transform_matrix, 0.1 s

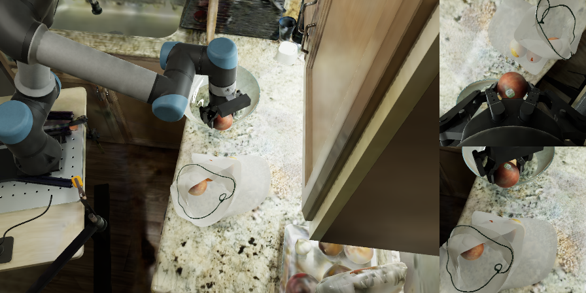R 617 -77 158, -1 0 -100, -94 -33 1, 65. Camera 490 -757 1121, 9 52 -85, 98 -18 0
matrix: 0.332 -0.943 -0.010 0.617 -0.943 -0.332 0.003 -0.077 -0.006 0.008 -1.000 0.158; gripper: 0.065

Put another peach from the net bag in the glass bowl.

matrix: 0.332 -0.943 -0.003 0.627 -0.943 -0.332 0.000 -0.011 -0.001 0.002 -1.000 0.159
